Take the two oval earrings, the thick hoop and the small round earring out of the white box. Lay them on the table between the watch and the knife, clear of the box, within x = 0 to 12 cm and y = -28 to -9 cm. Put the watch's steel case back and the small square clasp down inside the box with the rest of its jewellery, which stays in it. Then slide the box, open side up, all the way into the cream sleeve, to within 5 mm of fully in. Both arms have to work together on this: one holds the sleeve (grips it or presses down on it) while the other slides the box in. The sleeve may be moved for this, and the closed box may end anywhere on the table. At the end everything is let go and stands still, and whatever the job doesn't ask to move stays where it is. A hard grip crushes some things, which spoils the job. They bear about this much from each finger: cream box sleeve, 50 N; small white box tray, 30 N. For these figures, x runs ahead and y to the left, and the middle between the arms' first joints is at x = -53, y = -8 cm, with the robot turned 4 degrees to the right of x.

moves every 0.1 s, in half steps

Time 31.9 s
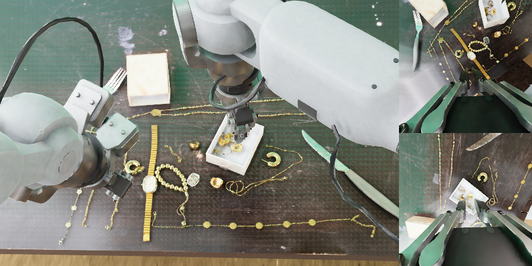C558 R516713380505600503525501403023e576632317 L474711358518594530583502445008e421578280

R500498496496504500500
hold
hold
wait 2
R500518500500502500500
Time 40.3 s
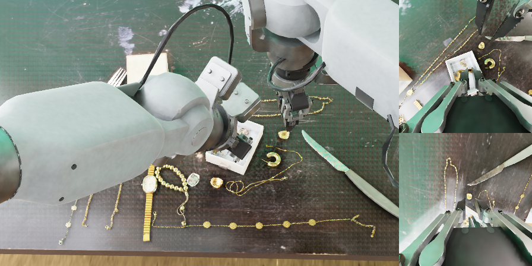C558 R536713386505600502523501403025e588632315 L520721383532586539575502434009e440604300

L498502500502502500508
L498502496500502500506
L498502496
L498502498
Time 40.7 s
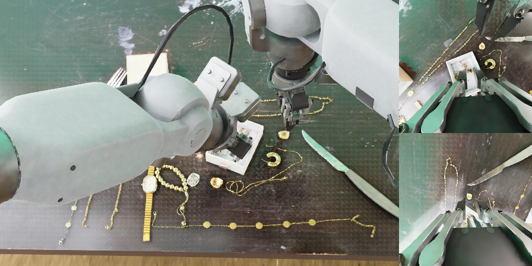C558 R536712386505600502523501403025e588632315 L520721383532586539575502434015e440604300

hold
hold
L498472498
L496442496
L500440504
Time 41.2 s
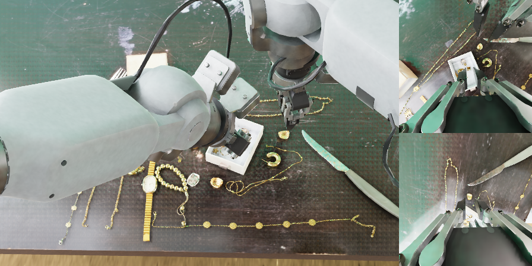C558 R536712386505600502523501403025e588632315 L519715382532587538575502434015e438601299

L479454517500488500500e483484489
L454466525496478500500e479490489
L462468528500484500500
R488500493500492500500 L458480534500482502540
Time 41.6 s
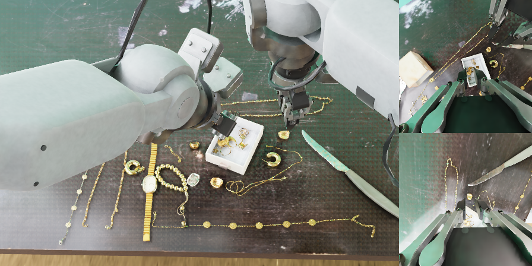C558 R536712386505600502523501403025e588632315 L511710386527588540582501443021e435598297

R479500489500486500500 L448492537498474500540
R473500486500486502500 L441494543498474500540
R463500482500480502500 L442498539496474502540
R455502477500474502500 L440496541496472502529e508498502
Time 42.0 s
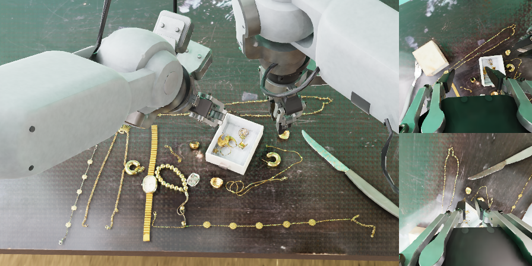C558 R531712384504600503535501406025e588632315 L500710393519589541591500459076e434599297

R453502475500476500500 L446496539498476502515e510496505
R453502475500476500500 L440496541498476504500
R451502475500472500500 L437496542498472502500
R455502475500474502500 L442498539498474502500
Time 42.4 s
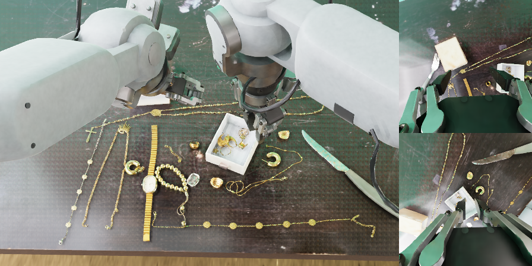C558 R523712379504600503551501414025e585633316 L487710400509591541597500477085e436600298

R455504475500476502500 L444498537498474502500
R453504475500474500500 L442496541498472502500
R453502475500474500500 L444496539498474500500
R451504475500474502500e480518499 L444498541498474500500
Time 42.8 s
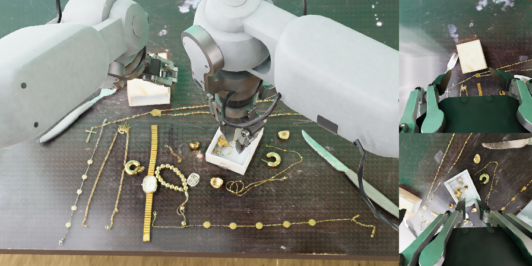C558 R515712376503600504566501425025e583633316 L475710407501592540600501495085e438603299

R453506475500474502500e480522497 L444498539496476502500
R454506471498476502500 L454496533498480502500
R461504478498478500500 L471494524500486500500
R467504482500482500500 L487498513500494500500
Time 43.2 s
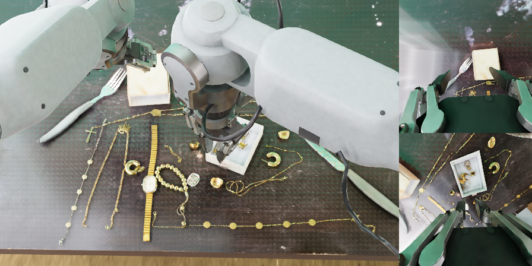C558 R507713372502600503577501437025e579636316 L467710412496592538600502507085e441607301

R471506484500486500500 L496498508
R475506487500486500500 L498498506500496500500e494516500
R479506487500488500500 L496498506e492518500
R486506491500494500500e492516498 L500500504
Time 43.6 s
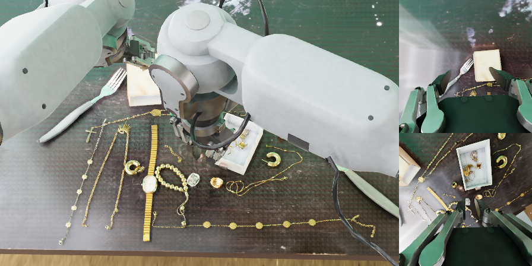C558 R503714370502600504582501443025e577636316 L466710412495593537600502509085e440609301

R484504491500494500500e492516498 L498498504
R481504489500492502500 L498496504
R482502491500492502500 L498498502
R482504491500492502500 L500498502
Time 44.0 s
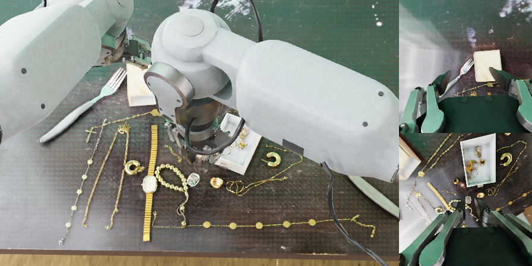C558 R501714368501600504585501447025e576637315 L466710413495593537600502509085e440609301

R484502493
R490502493
R494500496
R494500498
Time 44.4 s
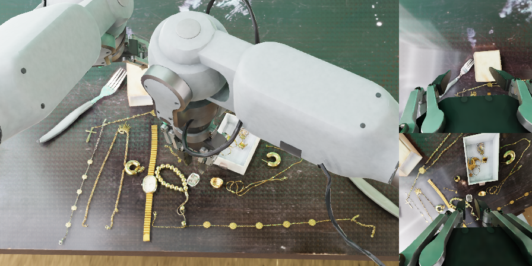C558 R500715368501600504586501448025e576638315 L466710413495593538600502509085e440609301

R494500498
R496502498
R496502498
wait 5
R498512500
R498526500
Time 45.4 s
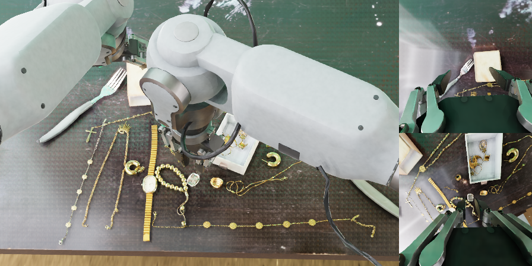C558 R499716368500600504586502449025e576639315 L466710413495593538600502509085e440609301

R502532498
R504532498
R504524500e492526494
R504520500e492526494
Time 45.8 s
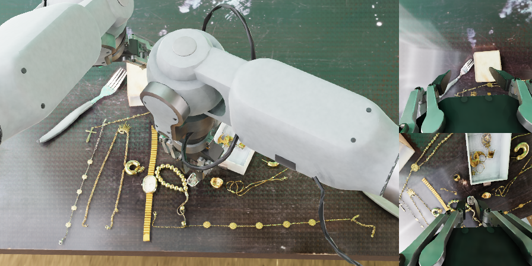C558 R499721368501600504586502449025e575642314 L466710413495593538600502509085e440609301

R500512496
R502506498
R502506498498500498485
R502506498498500498485
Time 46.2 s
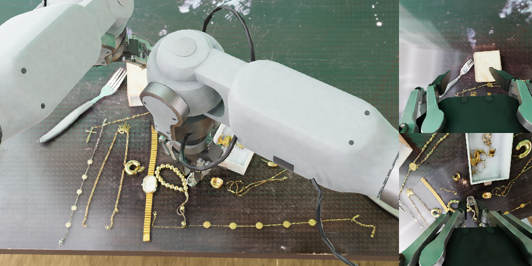C558 R499722368501600504586501449018e574643314 L466710413495593538600502509085e440609301

R502506498500500500490
R504506498500500500495
R504506498500500498495
R504506498498500498495
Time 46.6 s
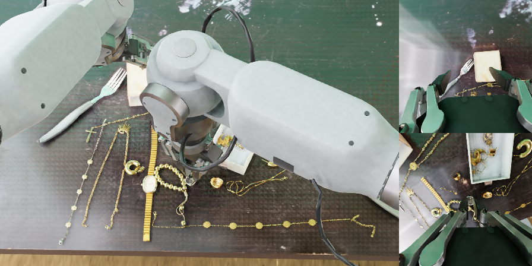C558 R499722368501600504586502449016e574643314 L466710413495593538600502509085e440609301

R506496500498500498505
R508488502
R508472504
R508458508
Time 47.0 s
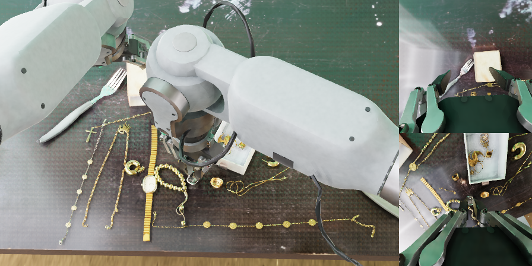C558 R500719367501600503586500449016e574642314 L466710413495593538600502509085e440609301

R504452508
R506456508
R506474506
R506488504
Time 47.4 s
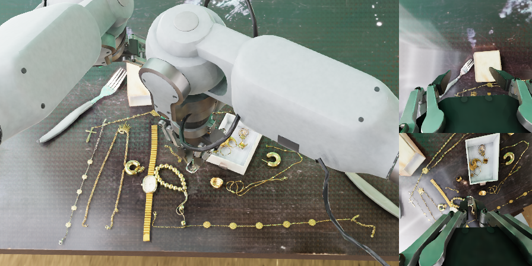C558 R500713368501600503586501449016e575636316 L466710413495593538600502509085e440609301

R504496500
R504496502
R504496502
R504496502
R504496502
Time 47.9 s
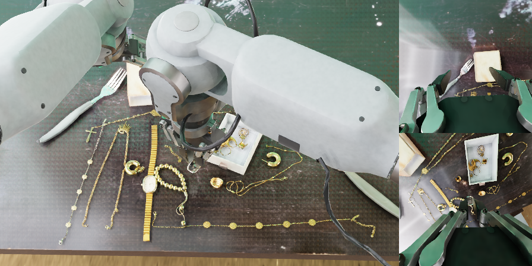C558 R500712368501600503586501449016e575636316 L466710413495593538600502509085e440609301

hold
hold
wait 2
R525500515508500496500
R550500529515500491500
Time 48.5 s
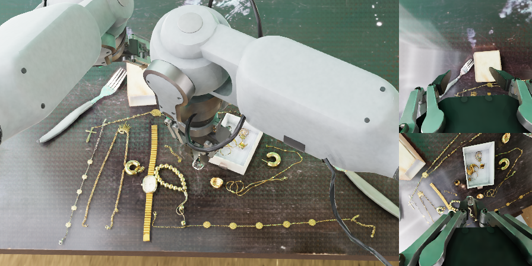C558 R504712371504600507586500449016e578635316 L466710413495593538600502509085e440609301

R564502536519500489500
R560502536519498489500e538506494
R551502527517498491500e532506496
R525522511508500496500
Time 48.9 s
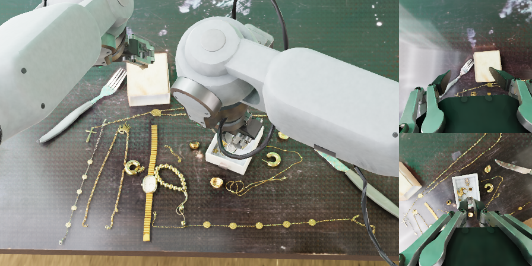C558 R515713377511598519586501449016e585636315 L466710413495593538600502509085e440609301

R512538507
R506540500
R504530500
R500520502 L530504506
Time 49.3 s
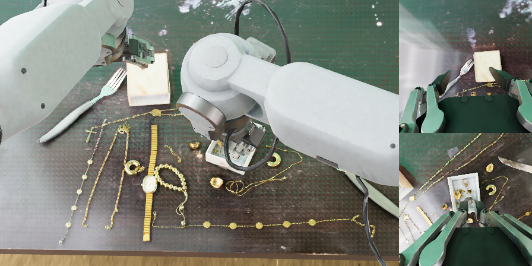C558 R517719378511597520586501449016e585638314 L466710413494592538600502510085e442609302

R500516500 L558508509496500500500
R498510500 L554508505
R498506500 L531506510498500502500
R498504502 L529508510496498500500
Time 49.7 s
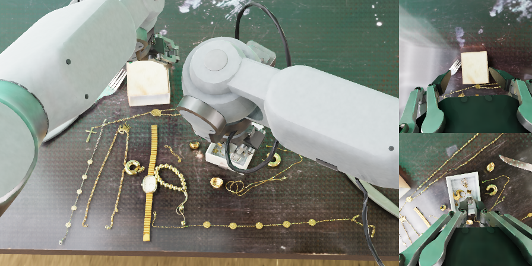C558 R517720378511597519586501449016e585639314 L478712414496594535600500510085e451610304

R498504500500500500514 L526500507
R498504500500500500507 L494492508500500506500
L478492507
L494496504
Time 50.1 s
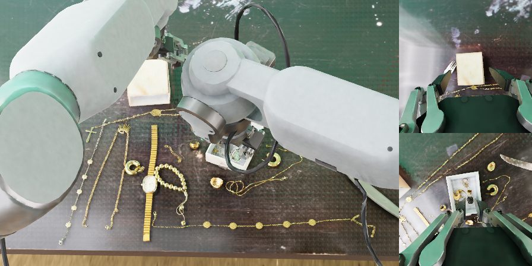C558 R517720378511597520586501449023e585639314 L479712415495594535599502510085e459607305

L502496500
hold
R498482500
R498466500
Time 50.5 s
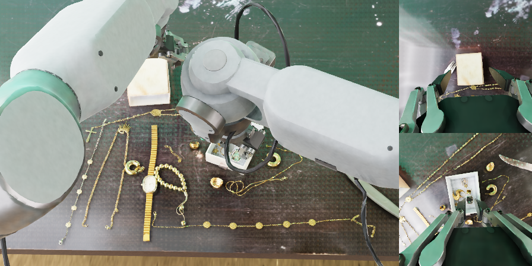C558 R517719377511597519586500449023e585638314 L479712415495594535599502510085e459607305

R496460500
R496464502
R500478502
R498486502514498493540
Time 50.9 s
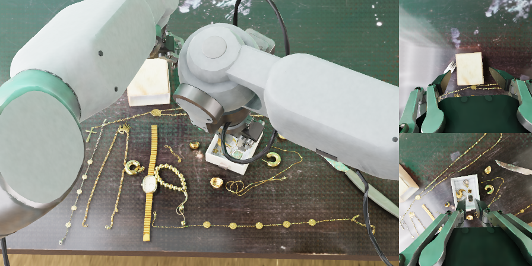C558 R516714378512597522586501448029e585636315 L479712415495594535599502510085e459607305

R498492498527494486540e500474506
R493496490531490484540e494466508
R492494494533490482525
R490500491533490480513
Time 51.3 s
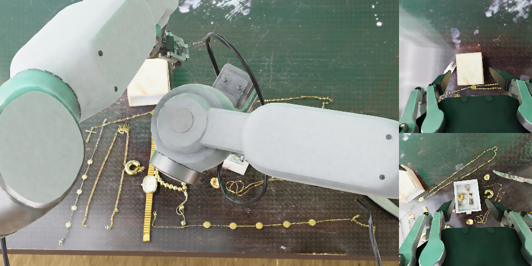C558 R516713378522587544588502453075e583631316 L479712415495594535599502510085e459607305

R491504489531490480505
R493504490531490482500e457466508
R494502492533490482500e450464507
R496498496533490480500
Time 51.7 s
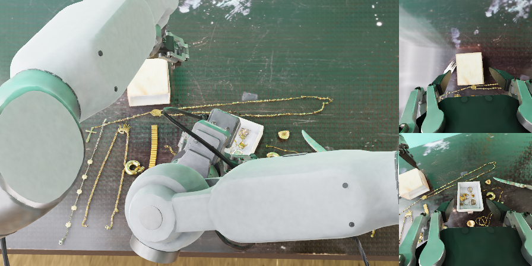C558 R514713377529570565591502458078e574627317 L479712415495594535599502510085e459607305

R496504492529492482500
R496504494519494487500
R500500498510498493500
R504494502506500496500
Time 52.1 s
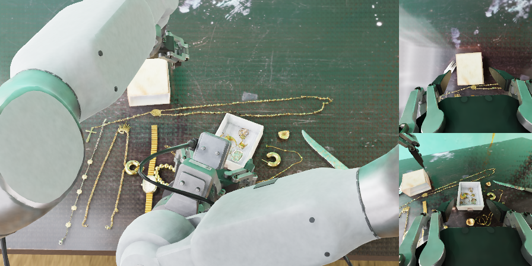C558 R513714375531559574592500462078e566626317 L479712415495594535599502510085e459607305

R504496502
R504498502
hold
hold
R502510506 L501504490500500500495
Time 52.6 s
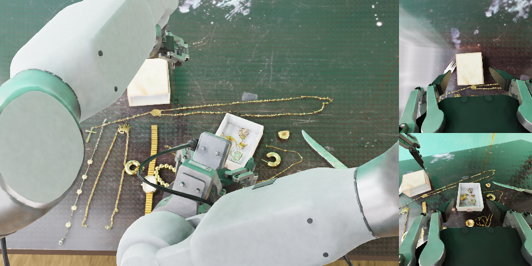C558 R513714376532558575592499462078e565625317 L479712415495594535599502510085e458607305

R501524510 L501508478500500500495
R502530506 L503516482
R500528500e510538497 L504522492e476528499
R498520500e514536497 L502526498e476542501
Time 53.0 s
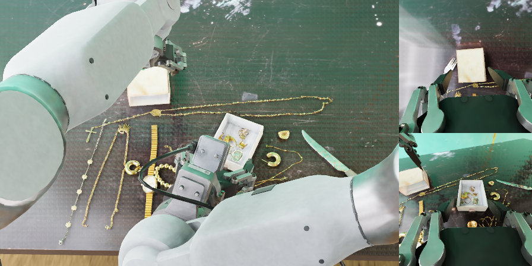C558 R513719377531558575593499462078e565630317 L479714412494593535599503509081e455607305

R504518496 L508530496
R502508500 L506522498
R502504500 L502516502
L502516502e484536499
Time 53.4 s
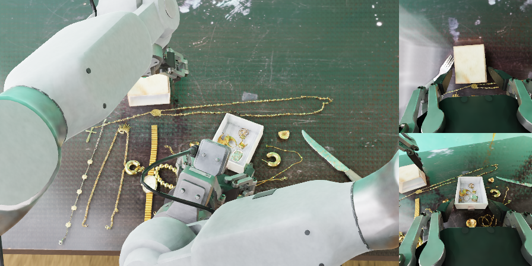C558 R513720377532558575592499462078e566632316 L479718412494594535600503510081e453612305

Re514518497 L500518500e480542497
Re514518497 L508518496
R502504498 L504512498
L500510502
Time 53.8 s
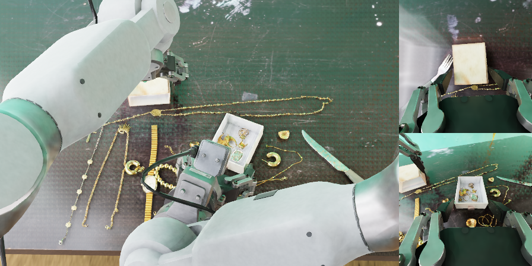C558 R513720377532558575592499462078e567633316 L479720412495594535599502510081e451617305

R500500502500498500480 L500508500500500500474e494520500
R500500502500498500480 L502506500500500500474e494516498
R500500500500500500486 L504506498498500498482
R498500498500500500494 L502506498498500500486
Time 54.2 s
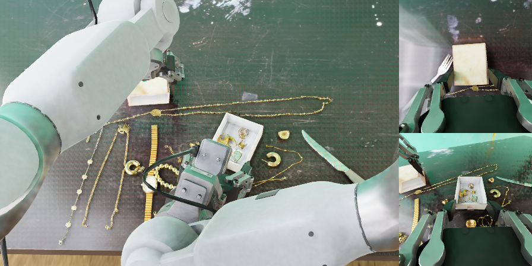C558 R513720377531558575592499462065e567634316 L479720412495594535599502510069e451618304

R498500500500500500494 L502506498500500500486
R498500500500500500494 L502506498500500500486
R498500500500500500504 L500506496
L500506496
L500504496
L500504496
L500504496
L500504498
L500504498
L500504498
R496478500 L500490498
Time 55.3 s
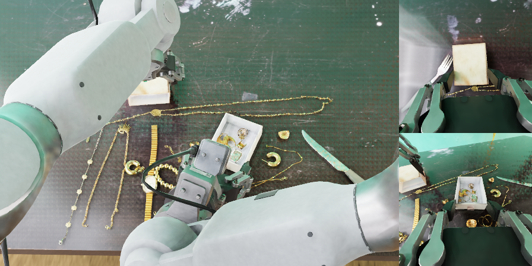C558 R513720377532559574592499462065e567633316 L479720412495594535599502510069e451618304

R494456500 L500478500
R464454506494488502500 L504470502
R441470509488476501500 L505462512
R431482508484474503500e516498501 L503470512
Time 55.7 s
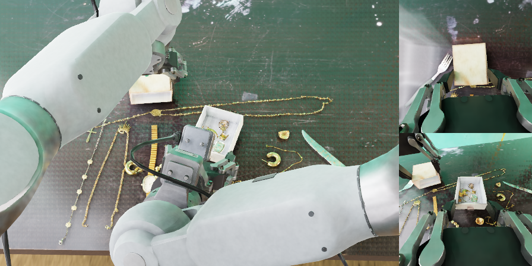C558 R504714377523564573596497473065e567627317 L481717412495594533600502510069e451616304

R431486508484476503500e510502501 L497482512
R450492505490484505500 L496490508
R454492505490486503500 L498490508
R452492505488484501500 L498490508
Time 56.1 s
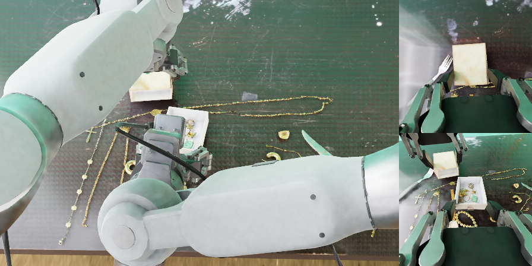C558 R493713378512571569599496487065e567627317 L481717412495594534600502510069e451615305

R451486511492486504500 L498490508
R471490508496492502500 L498490506
R478494507496492502500 L500492504
R476494507494490502500
